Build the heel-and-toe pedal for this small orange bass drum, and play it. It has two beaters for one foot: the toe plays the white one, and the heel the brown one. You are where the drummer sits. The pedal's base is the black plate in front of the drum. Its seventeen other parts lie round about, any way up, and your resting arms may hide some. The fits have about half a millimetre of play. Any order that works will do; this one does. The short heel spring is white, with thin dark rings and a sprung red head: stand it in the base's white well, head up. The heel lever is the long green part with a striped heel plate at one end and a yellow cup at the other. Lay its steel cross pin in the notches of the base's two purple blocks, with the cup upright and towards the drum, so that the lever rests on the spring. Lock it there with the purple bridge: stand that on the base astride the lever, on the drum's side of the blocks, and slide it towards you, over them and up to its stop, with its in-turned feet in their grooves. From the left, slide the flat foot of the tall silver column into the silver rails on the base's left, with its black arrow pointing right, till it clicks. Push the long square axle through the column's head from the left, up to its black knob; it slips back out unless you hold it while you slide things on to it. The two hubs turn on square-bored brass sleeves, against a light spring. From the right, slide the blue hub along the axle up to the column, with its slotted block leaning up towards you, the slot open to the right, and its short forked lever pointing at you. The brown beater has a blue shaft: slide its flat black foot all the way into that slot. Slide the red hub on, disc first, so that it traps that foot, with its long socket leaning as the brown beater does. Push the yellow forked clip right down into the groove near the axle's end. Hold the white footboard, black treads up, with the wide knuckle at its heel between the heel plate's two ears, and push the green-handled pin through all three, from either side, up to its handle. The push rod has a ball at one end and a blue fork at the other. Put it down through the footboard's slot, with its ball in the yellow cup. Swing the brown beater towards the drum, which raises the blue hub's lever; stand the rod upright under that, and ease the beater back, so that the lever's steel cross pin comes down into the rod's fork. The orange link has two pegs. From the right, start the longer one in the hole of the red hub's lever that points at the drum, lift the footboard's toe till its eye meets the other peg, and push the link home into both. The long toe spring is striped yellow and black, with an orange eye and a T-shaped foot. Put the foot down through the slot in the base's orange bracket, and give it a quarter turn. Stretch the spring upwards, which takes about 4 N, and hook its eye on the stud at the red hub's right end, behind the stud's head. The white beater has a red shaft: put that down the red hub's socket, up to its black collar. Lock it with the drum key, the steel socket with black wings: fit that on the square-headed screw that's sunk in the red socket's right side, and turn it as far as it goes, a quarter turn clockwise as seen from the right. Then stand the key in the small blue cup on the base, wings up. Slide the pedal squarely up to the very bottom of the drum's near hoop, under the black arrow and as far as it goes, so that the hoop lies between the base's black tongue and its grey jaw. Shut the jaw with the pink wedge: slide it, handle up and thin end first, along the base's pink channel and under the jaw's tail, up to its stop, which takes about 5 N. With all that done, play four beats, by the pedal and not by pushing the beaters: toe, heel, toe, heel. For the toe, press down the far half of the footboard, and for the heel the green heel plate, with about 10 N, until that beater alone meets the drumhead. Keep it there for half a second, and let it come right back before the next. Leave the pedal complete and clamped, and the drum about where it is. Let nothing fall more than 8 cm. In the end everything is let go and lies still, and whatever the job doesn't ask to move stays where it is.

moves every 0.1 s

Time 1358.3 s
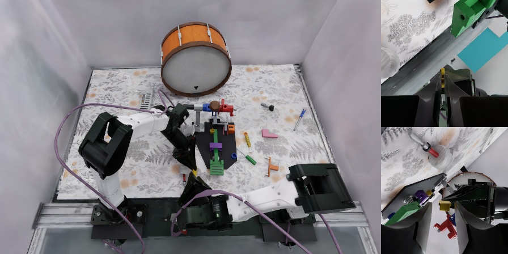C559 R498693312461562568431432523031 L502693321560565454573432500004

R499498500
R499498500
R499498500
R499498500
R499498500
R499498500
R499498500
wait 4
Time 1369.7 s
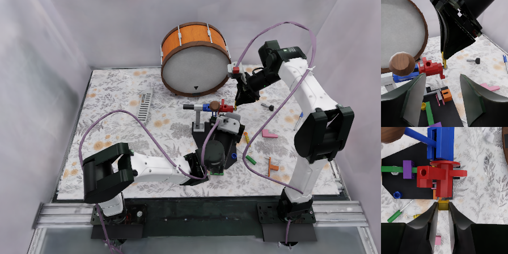C559 R540665376428570502504502600013 L532651352535491593594500465049

R498498500
R498498500
R498498500
R498498500
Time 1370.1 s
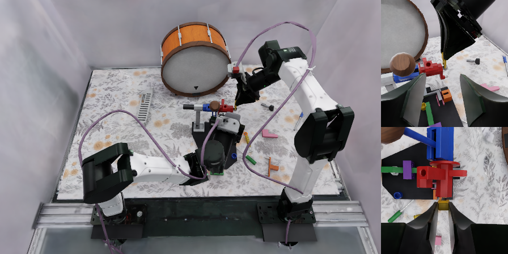C559 R540665376428570502505502600013 L532650352535491593594500465049

R498498500 L500502500
R498498500 L500502500
R498498500 L500502500
R499498500
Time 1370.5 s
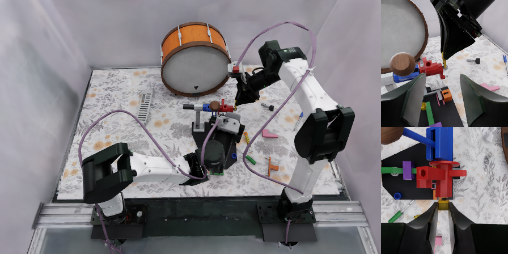C559 R540665376428570503506502600013 L532651352535491593594500465049

R499498500
R499498500
R499498500
R499498500
R499498500
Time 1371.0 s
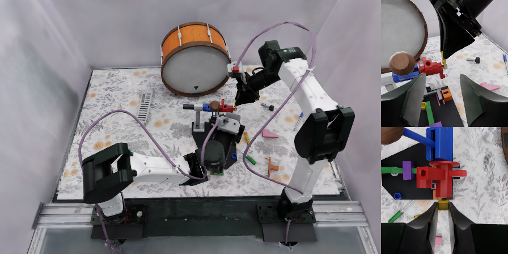C559 R539665376428570503506502600013 L532651351536491593593501464049

R499498500
R499498500
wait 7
R502499500
R502499500
hold
R501500500
R501501500499500499490
R501502500
R501502500
R501502500
R501503500
R501504500
R501505500
R501505500
R501505500
R501505500
R501505500
R501505500
R501505500
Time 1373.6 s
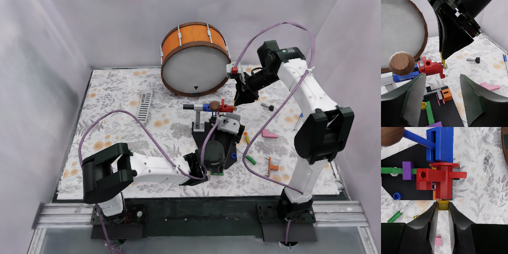C559 R539665376429570502505502600013 L532651351536491593593501464049

R501504500
R500503501
R500503501
R500502500
R500503500
R500502501
R500502501
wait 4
R501502500499500500509
R501502500
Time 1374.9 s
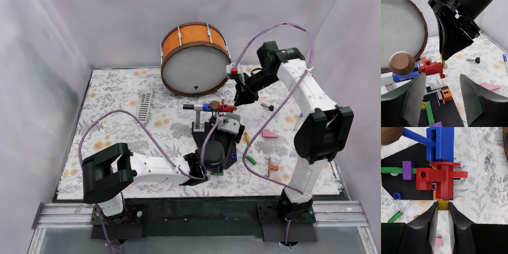C559 R539666376429570502505502600013 L532651351536491593593501464049

R502504499499501499500
R503507499
R503507499
R504509499497501498500
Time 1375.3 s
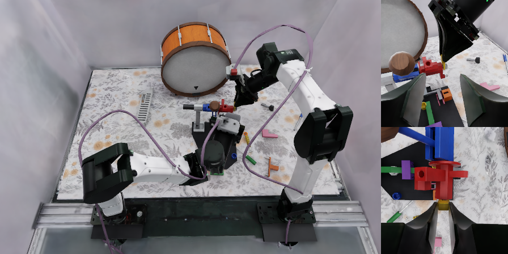C559 R539667376429570502505503600014 L532651351536491593593501464049

R504508499497502498500
R504508498497502498500
R504508498497502498500
R504510497497502498500
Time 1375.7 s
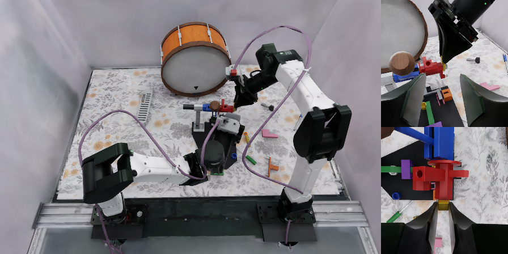C559 R539669376429571501505504600014 L532651351536491593593501464049

R504510497497502498500
R504511497496502498500
R505512496496502497500
R505511497496502497500
R505511496496502497500
R505511496496502497500
R505511496496502497500
R505511496496502497500
R505511496496502497500
R505511496496502497500
R505511496496502497500
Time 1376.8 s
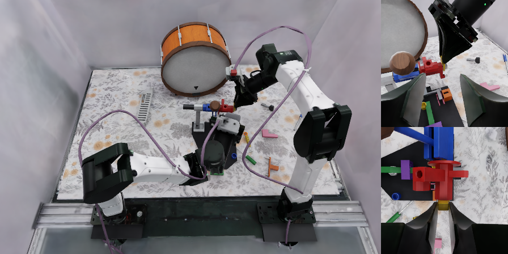C559 R539669376429570501505504600014 L532651351536491593593501464049

R503506498498501498490
R501501499499500500490
R501501499499500500514
R501501499499501500514
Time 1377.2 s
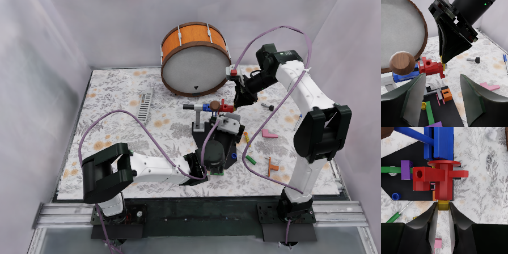C559 R539669376429570501505504600019 L532651351536491593593501464049

R501502499499500499512
hold
hold
R501498499
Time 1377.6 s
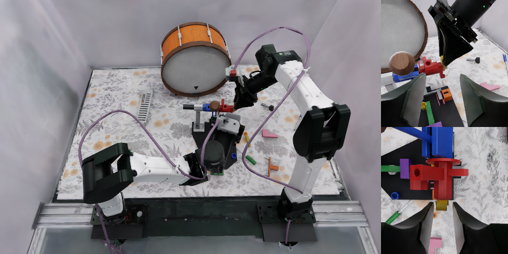C559 R539670377430571501505504600026 L532651351536491593593501464049

R501497499
R500497499
R500497498
R500497498
R500497499
R500497500
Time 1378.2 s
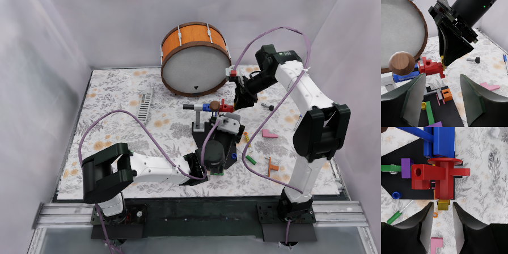C559 R539670376430571500505505600026 L532651351536491593593501464049

R499497500
R499497501
R499497501
R499497501
R500498501
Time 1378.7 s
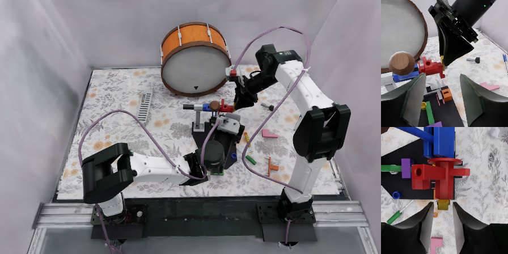C559 R539669376430571500505505600026 L532651351536491593593501464049

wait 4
L491498500
L483497500500499501500
R500499500 L469495499499499502528
R501498499 L460493499499498503528
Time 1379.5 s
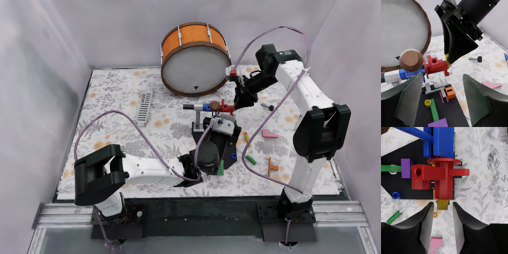C559 R539669376430571500505505600026 L528650350536491593593501464058

R502498499 L458496501499497504519
R503497499 L456503504498496505500
R505495499 L457511507497496507500
R506494499 L460516507497497508500
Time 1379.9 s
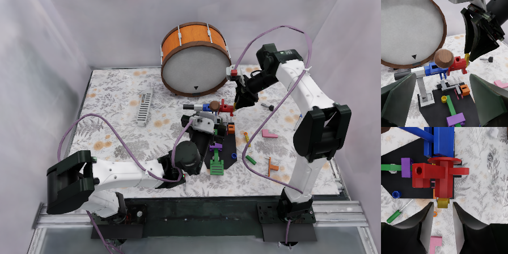C559 R540669376430571501505504600026 L512647350532491594595501468077

R507493499 L463520515497497508500
R508492498 L467523522497497507500
R508492498 L472525526497498507500
R510491497 L474528528496499507500
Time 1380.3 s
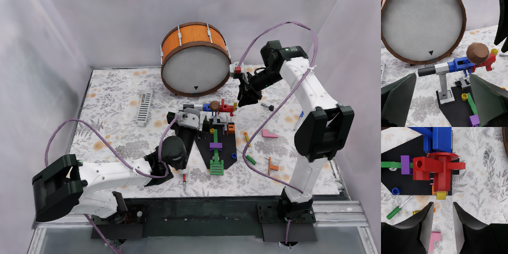C559 R543665377430571502505502600026 L500651357527494596596506473077

R512491495498501500500 L475526528496500505500
R513490493 L475525528496500504500
R516487485498504501500 L473525527496500504500
R518483478499506502500 L472525525496500503500
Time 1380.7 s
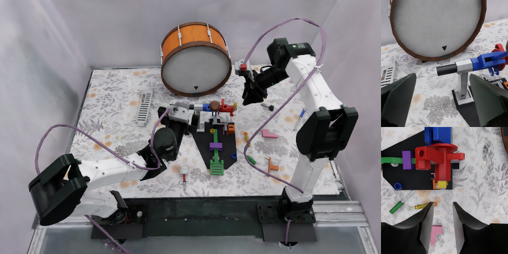C559 R546663376430571503507503600026 L492657365525498597597510476077

R520479471501509503500 L472525524495500502500
R520477462503511503535 L470524522495500501500
R518478458504513504535 L470523520495500500500
R516482458505514505524 L469524519495500500500
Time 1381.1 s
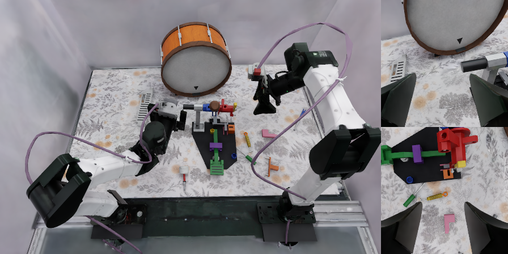C559 R554656364430571513518500598060 L479665373521504598597512479077

R510490473503511505500 L480517513497501499500
R509497475503512505500 L479516511497501499500
R508504474503512506500 L477517510497500498500
R511509464502515507500 L467522512495499499500
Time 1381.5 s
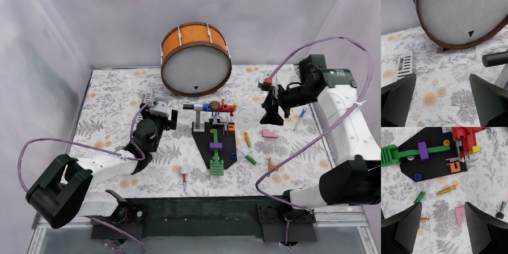C559 R558655355431569522527497596060 L472669375520507598597512479077

R507502474504512506500 L475517510496499498500
R505503476506512506500 L476517507496500498500
R503512476505511506500 L475519505496500497500
R505524469503513507500 L466523505495498497500
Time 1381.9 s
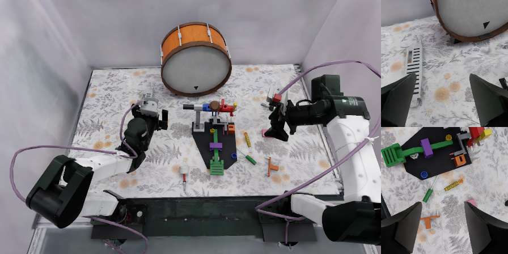C559 R562658343433565535540492591060 L461675378516512598598511482077

R504516479503511506500 L474517505496499497500
R502516482505511506500 L478516506496499497500
R501523484505511507500 L478519508496500496500
R502533479504513508500 L472524509495498496500
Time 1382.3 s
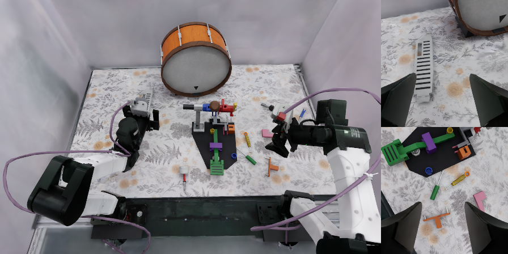C559 R563664334435561546550489586060 L452680380514515598598509485077

R503531482505513507500 L474532516494498496500
R501526489506511507500 L482532523495498496500
R500524494504508506500 L488528527496499496500
R500521499501506506500 L490523532499498495500
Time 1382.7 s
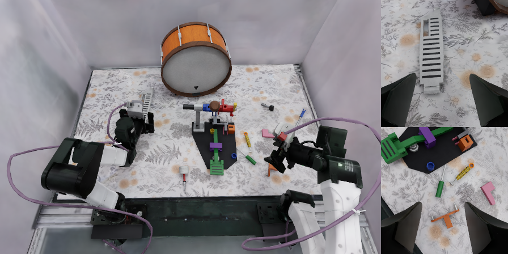C559 R564672327439556556560486579060 L445694383511527596599506487077

R500514501501505505500 L491512536503498494500
R499510503502503504500 L492509536504498495500
R498508503501502504500 L493506529504498496500
R498506503501502503500 L493503524504498496500
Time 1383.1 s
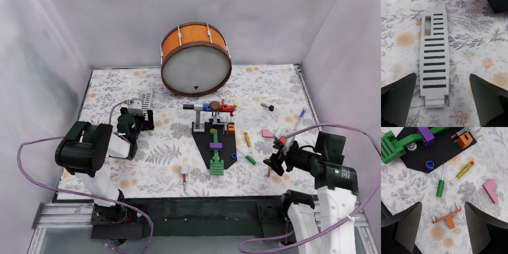C559 R564674327440554559562485577060 L443701390510528595599504489077

R499505504500501503500 L494502521504498496500
R499505504500501503500 L493503519503498496500
R499505504499501503500 L493504518503498497500
R499505504499501503500 L494502516503498497500
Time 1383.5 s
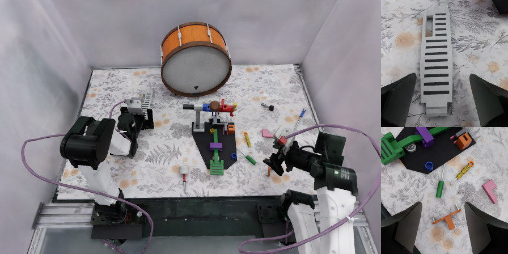C559 R564674327440553560563485577060 L442703392509528595599502490077

R499504503 L494502516503498497500
R499502502 L494502515503498497500
R499501502 L494502515503498497500
L494502514503498498500
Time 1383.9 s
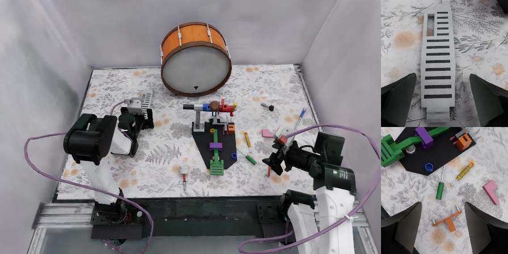C559 R564675328439552560564487576060 L441706394509528596600502490077

L495500512503499498500
L495497511503499498500
L495496511503499498500
L496496510503499498500
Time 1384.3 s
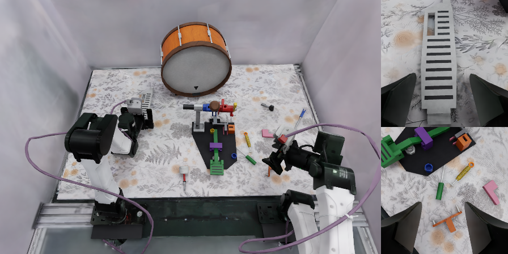C559 R564675328439552560564487576060 L441707394509528596600501490077

L496496510503499498500
L496496510502498498500
L496497508
L498498505
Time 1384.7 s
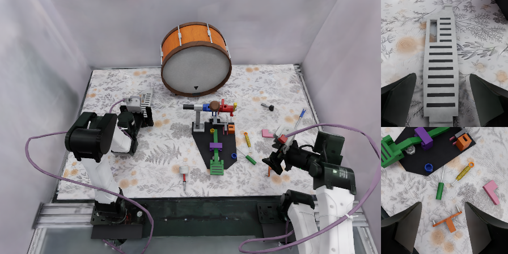C559 R564675328439552560564487576060 L441705397509526596600500491077

L499501501
L499503500
L499502500
hold
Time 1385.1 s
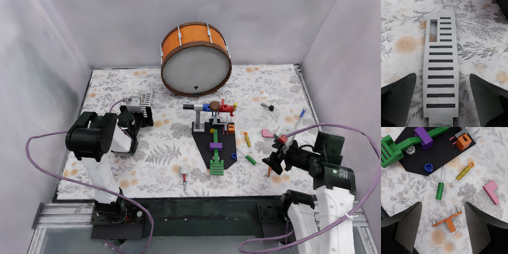C559 R564675328439552560564487576060 L441706397508526596600499491077

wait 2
L500500502
L501500504500501500500
L501501507
L501504508
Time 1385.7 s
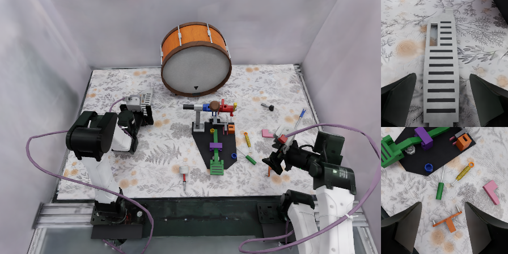C559 R564675328439552560564487576060 L441705399508525597600499492077

L501505506
L501506505
L502506505
L502506505
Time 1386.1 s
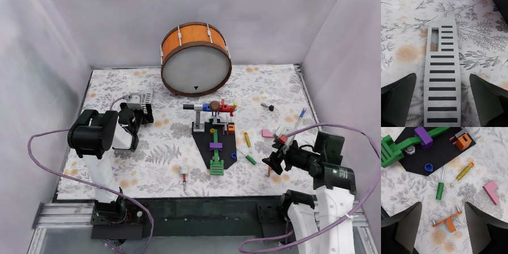C559 R564675328439552560564487576060 L440705402508524597600499492077

L502508505
L502508505
L501509505
L501508505497501501500
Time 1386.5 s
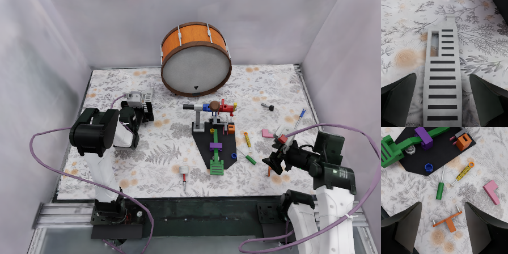C559 R564675328439552560564487576060 L440706404508524597600499492077

L502509505
L502509504
L502509505
L502509505
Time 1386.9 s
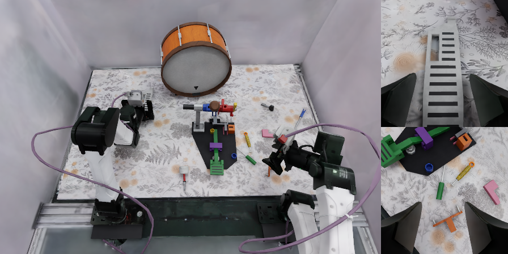C559 R564675328439552560564488576060 L441706406508524597600499492077

L502508504
L502509503
L501509501
L501508500
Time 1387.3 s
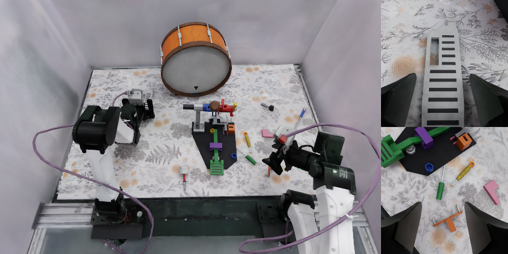C559 R564675328439552560564488576060 L441707408508524597600499492077

L501507499
L501506498
L502506498
L502507498
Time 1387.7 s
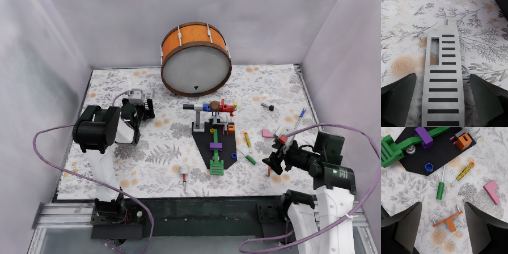C559 R564675328439552560564488576060 L441707408508525597600499492077

L502506498
L501504498
L501502499
hold
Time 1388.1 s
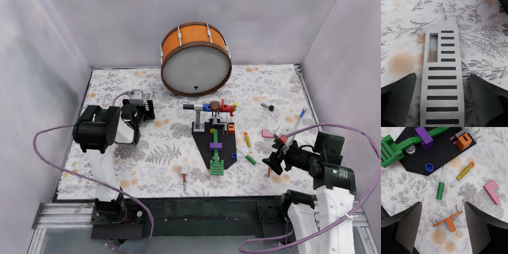C559 R564675328439552560564488576060 L441709408508526596600499491077

hold
hold
hold
L500499500501499500460
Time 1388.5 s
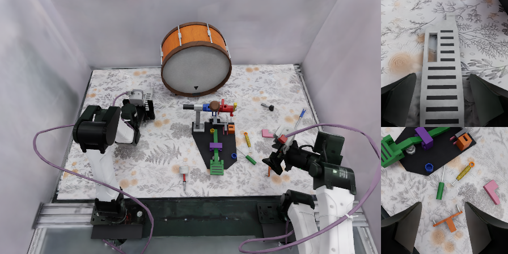C559 R564675328439552560564488576060 L441709408509527596600499491071

L500499500501499500460
L500499500501499500460
L500499500501499500460
L500499500501499500460
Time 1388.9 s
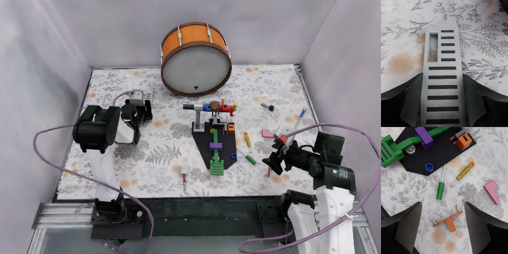C559 R564675328439552560564488576060 L441709408509527596600500491054

L500499500501499500460
hold
hold
hold
hold
